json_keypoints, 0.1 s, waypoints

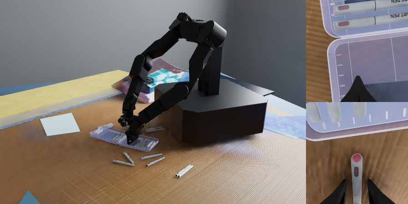R 419 -109 15, -1 0 -100, 58 -81 -1, 29. L 483 96 15, 30 -31 -90, -79 -61 -6, 0. Camera 908 1682 881, -32 -88 -34, -94 35 0
{"right": {"points": [420.1, -108.7, 134.9, 404.6, -88.7, 15.1, 433.3, -128.5, 14.7]}, "left": {"points": [446.5, 132.9, 123.6, 475.1, 89.9, 14.9, 490.9, 102.1, 16.0]}}

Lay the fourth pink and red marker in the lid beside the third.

{"right": {"points": [420.9, -109.2, 135.0, 404.6, -89.8, 15.0, 433.9, -130.7, 15.0]}, "left": {"points": [443.5, 133.3, 120.1, 470.1, 92.0, 10.1, 485.9, 104.2, 11.2]}}
